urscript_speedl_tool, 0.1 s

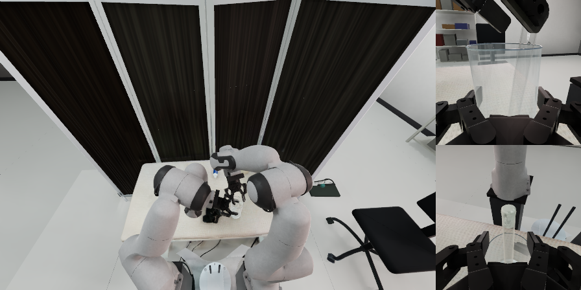R 135 918 453, 25 60 -76, -95 0 -32, 52. L 134 1011 454, 98 11 -19, -19 0 -98, 71. Camera 1097, 1 71 71, 100 -1 0

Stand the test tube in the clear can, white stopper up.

speedl(in_tool([0.004, 0.002, -0.118, 0.02, 0.02, -0.02]), a=5) # right
rq_move(99) # right
speedl(in_tool([0.000, 0.000, 0.000, 0.00, 0.00, 0.00]), a=5) # left
rq_move(0) # left
